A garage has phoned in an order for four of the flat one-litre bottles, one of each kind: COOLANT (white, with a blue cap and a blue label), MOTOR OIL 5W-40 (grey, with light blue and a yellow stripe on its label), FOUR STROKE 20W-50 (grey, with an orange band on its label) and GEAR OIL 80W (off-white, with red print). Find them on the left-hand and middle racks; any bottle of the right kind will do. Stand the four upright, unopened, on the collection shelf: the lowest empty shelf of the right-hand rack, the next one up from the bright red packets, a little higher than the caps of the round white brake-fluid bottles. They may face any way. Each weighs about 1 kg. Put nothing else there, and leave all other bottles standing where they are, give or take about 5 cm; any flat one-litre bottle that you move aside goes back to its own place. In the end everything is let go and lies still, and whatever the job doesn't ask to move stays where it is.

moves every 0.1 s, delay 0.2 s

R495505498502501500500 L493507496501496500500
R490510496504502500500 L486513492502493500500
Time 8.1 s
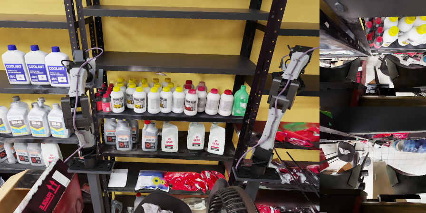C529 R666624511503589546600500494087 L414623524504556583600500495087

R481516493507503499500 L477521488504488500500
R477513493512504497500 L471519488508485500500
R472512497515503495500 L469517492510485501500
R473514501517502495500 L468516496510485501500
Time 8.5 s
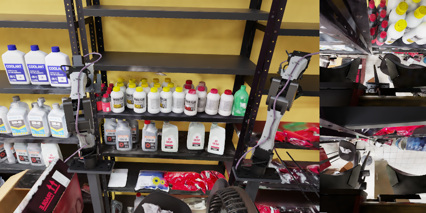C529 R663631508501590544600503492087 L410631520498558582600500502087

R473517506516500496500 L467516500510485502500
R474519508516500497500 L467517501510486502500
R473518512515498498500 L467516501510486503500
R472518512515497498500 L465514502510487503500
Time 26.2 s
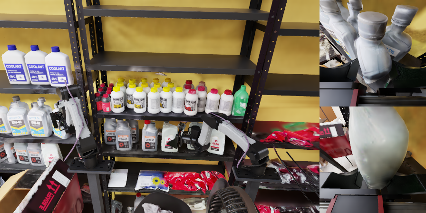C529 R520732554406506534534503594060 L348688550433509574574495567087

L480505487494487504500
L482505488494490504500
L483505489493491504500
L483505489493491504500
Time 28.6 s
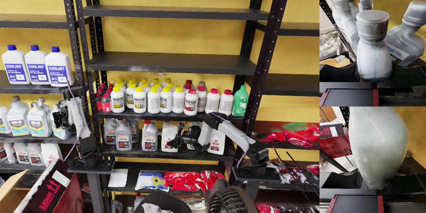C529 R520732554406506534534503594060 L345689548423509563563501577064

L498500498
L498499498
L498499498
R500490501502500501490 L498487499503499502490
R499480502503500502490 L497475500505499503490
R498473503504500503490 L497468501506499505490
R498467504505500504490 L497460502507499506490
R497468504504500504490 L497461502507499506490
R497468505504500504490 L497461502508499506490
R496468506504500503490 L497461503509499506490
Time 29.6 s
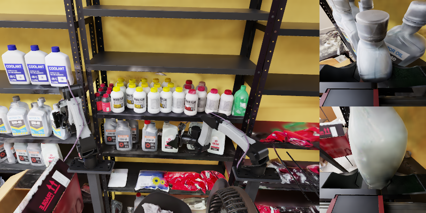C529 R520732554406505534534502594060 L345689548423510563563501578064

R496468506504500503490 L497461503509500506490
R496469506504500503490 L497461503509500506490
R496469507504500503490 L498461504509500506490
R495469508504500504490 L498461504509500506490
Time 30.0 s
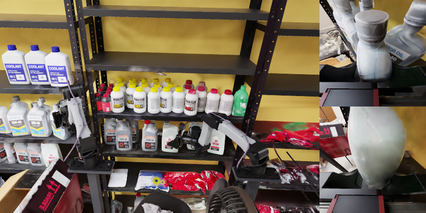C529 R521732553406505534534502594059 L344689547422511562562501578064

R494470509505500504490 L498462505510500507490
R494471509505500504490 L498462506511501507490
R495475508505500504490 L498462509512502508490
R497483505504500503490 L498463510512502508490
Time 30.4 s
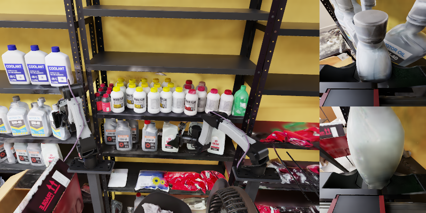C529 R521729554406506534534503594058 L344689546421514560561503579064

R499492502503500502490 L498465510512502508490
L498469509511502507490
L498472509510502506490
L498473509510502506490
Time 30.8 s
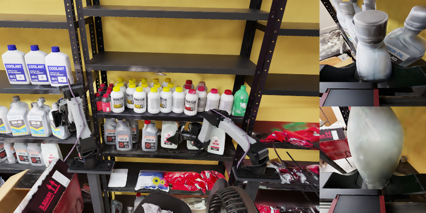C529 R520724555406503534534501594058 L344686546421512560561503579064

L498474508510502506490
L498476508510501506490
L498476507510501506490
L497476506510500506490
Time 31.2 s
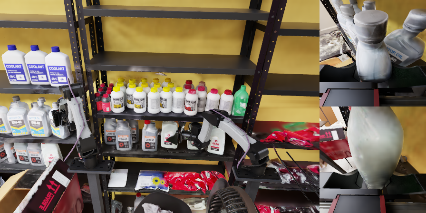C529 R520724555406503534534501594058 L344686546421512561561503579064

L497476506510500506490
R499502490501495500490 L498474497510498505490
R498506481499491499490 L500473487510495504490
R497510467498484498490 L502474473510492502490
R496514455497479497490 L505478460509489501490
R496515446496474497490 L505486450507485500490
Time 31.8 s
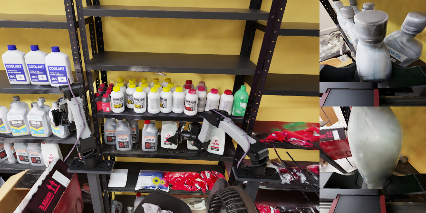C529 R519724554405503532532501595057 L345684546421511561562502579064

R494512441496471498490 L504493447506483499490
R492510439497469499490 L506493446505482498490
R492510436496468499490 L508491447505482498490
R496511434496469499490 L514484451505482498490
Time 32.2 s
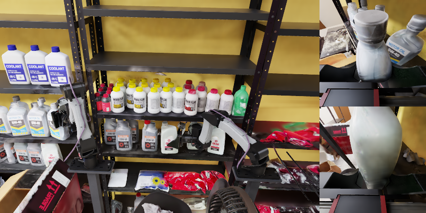C529 R518727543401505512512505599057 L348682534416512554554502584064

R500513433495470498490 L521485455503483496490
R507514433495473496490 L529490461499486493490
R512513434495476495490 L534499466494489491490
R518509437496482494490 L536509468490493489490
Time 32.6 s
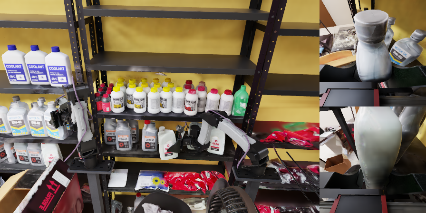C529 R516727528401504487487507599056 L352670522409506542542496591064

R520500442497486495490 L536517468486495489490
R523488450499490495490 L536524468483499489490
R525481456501493496490 L537526470481503491490
R529475463501496497490 L536526473481507492490
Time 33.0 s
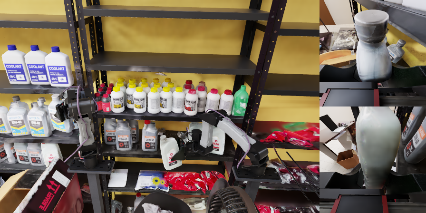C529 R521730511404508474475511596055 L364657518409504542541488590063

R531474468500498497490 L536525475481509493490
R524484475499498497490 L524531480481506494490
R526484482498500497490 L522532484481506495490
R529482487497502497490 L521530487481508496490
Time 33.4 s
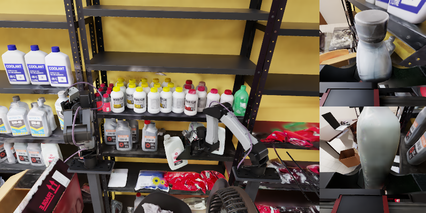C529 R528719502404511473474507596054 L376651514415506553552488585063

R534479486496503496490 L523523488483510497490
R535476488496503497490 L527513490487513498490
R534476489496503497490 L528509493487515498490
R532482487494503496490 L527508495487515499490
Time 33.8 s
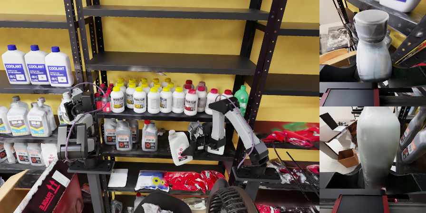C529 R534709502403511479479502598054 L384652511422510561561492579063

R534486484491503495490 L528504496487517500490
R535489483489503495490 L530502496488519501490
R531498481487502494490 L525504497488515501490
R532498481487502495490 L528502498488517502490
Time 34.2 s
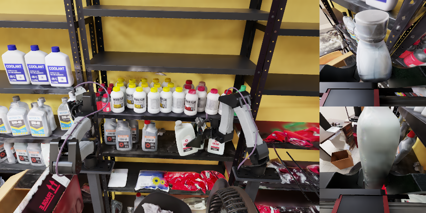C529 R542696506401509488487493599054 L393649510434511574574493567063

R533496480486503495490 L531502500488520502490
R526504478485501495490 L523505500489516502490
R527500480486501496490 L526501500490517502490
R528499480486502497490 L531499502490519503490
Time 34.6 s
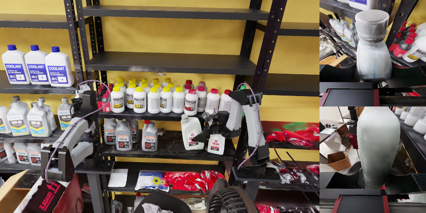C529 R550687508400508497497491600054 L402646510450513586586495551063

R535496478485504497490 L539496503491524504490
R537492480486506498490 L544494504492527503490
R536492481486506498490 L544494503492527503490
R535495479484506499490 L544493502492526504490
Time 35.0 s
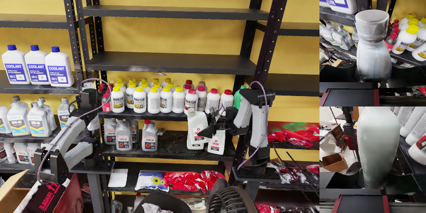C529 R559678509401507508507488599054 L412642510469514594595497531063

R534499478481507499490 L546491502494527503490
R533502478479508500490 L548490502494527503490
R532503480478510501490 L549491503494527504490
R532504481477511502490 L550492502494527504490
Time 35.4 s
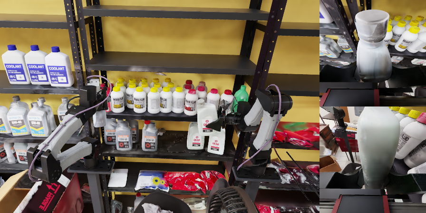C529 R571665511403505522521482596054 L425637510496513599600497504063

R532505482477512503490 L551490501495527503490
R531505484476513504490 L550488500496526503490
R530506485476514506490 L551486499497526502490
R530506487476514507490 L552484499498526502490
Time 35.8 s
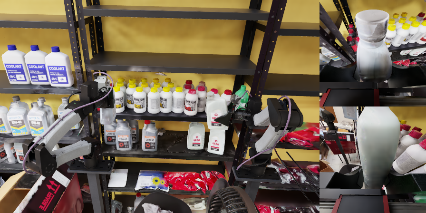C529 R583655511408503539538480590054 L438633509522515596597499478063

R530505490477516508490 L552483499499526501490
R531503492477517509490 L553480499500526500490
R531498494479518509490 L553476498501526499490
R533493497481520509490 L555472498502526498490
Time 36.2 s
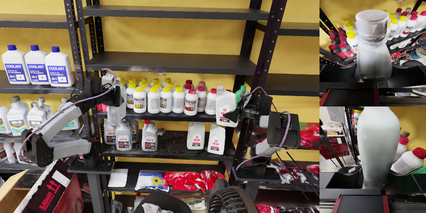C529 R594648509417501556555482582054 L451630507546519587589500454063

R535487499483522510490 L556469497503526497490
R536485501485523510490 L556469497504525496490
R537485501485524511490 L555470495504525496490
R539486502485524511490 L555469495504524496490
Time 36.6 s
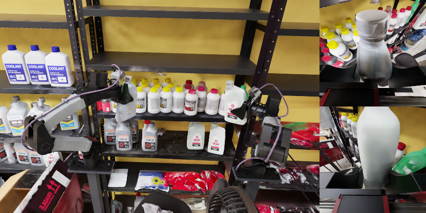C529 R604640508430500571571486569054 L465627506565522573575500434063

R540487502486525512490 L556469495503524496490
R541486502488526512490 L556470495503524496490
R542487501489526512490 L556471494503524495490
R543485501490525512490 L555473493503524496490
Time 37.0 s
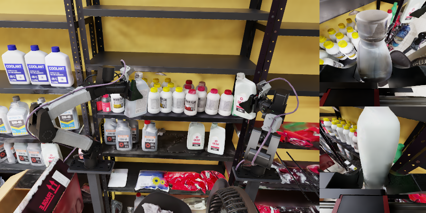C529 R615631507449499586585488551054 L479621504580520556558499418063

R545484502491525511490 L555474491502524496490
R545483502492525511490 L556474490502524496490
R546484503493523511490 L555475490502524495490
R548484503493523511490 L555477489502524496490
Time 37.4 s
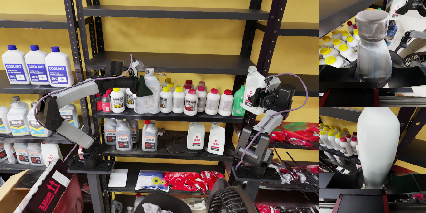C529 R626622507470497595595490530054 L493615502590519538539499408063

R551486505494522511490 L555479489501523496490
R552486506494522511490 L555480488501523497490
R552485506495521510490 L554481487501523497490
R552483507496519509490 L553483487500523497490
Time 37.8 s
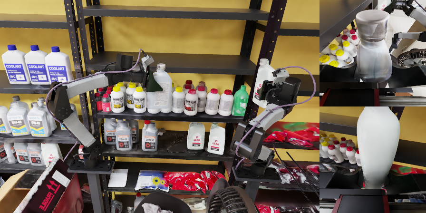C529 R637613507489496599599492511054 L507608499597516519520498402063

R553482507497518508490 L552485487500523497490
R553482507498518508490 L552488486499523498490
R540488506498513506490 L538495489499517499490
R537487506499512505490 L535498488499516500490
